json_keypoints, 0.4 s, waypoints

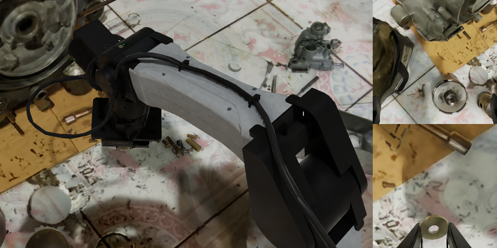R 355 35 51, 10 11 -99, 1 -99 -11, 24. L 275 316 299, 44 -4 -90, -2 -100 3, 98. Camera -9 -5 714, 51 -8 -85, -4 -100 7
{"right": {"points": [343.2, 22.4, 169.3, 354.5, 57.1, 52.9, 355.1, 13.9, 48.2]}, "left": {"points": [222.9, 319.9, 407.4, 274.2, 256.6, 301.3, 276.2, 374.7, 297.7]}}

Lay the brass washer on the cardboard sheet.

{"right": {"points": [357.9, 75.7, 173.8, 373.5, 113.1, 59.1, 373.8, 73.6, 53.2]}, "left": {"points": [222.9, 319.9, 407.5, 274.2, 256.6, 301.4, 276.3, 374.7, 297.8]}}
